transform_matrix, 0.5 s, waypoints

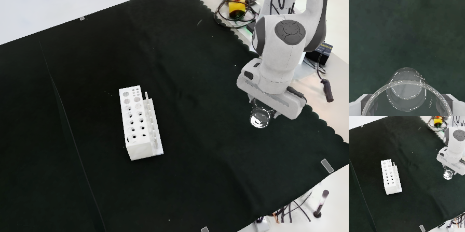R 304 332 78, -1 0 -100, 32 -95 0, 66. Camera 762 692 756, -23 -55 -80, -89 45 -5
matrix: 0.947 0.322 -0.005 0.304 0.322 -0.947 -0.001 0.332 -0.005 -0.001 -1.000 0.078; gripper: 0.066

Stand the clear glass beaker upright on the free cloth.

matrix: 0.952 0.306 -0.005 0.305 0.306 -0.952 0.000 0.331 -0.005 -0.001 -1.000 0.094; gripper: 0.062
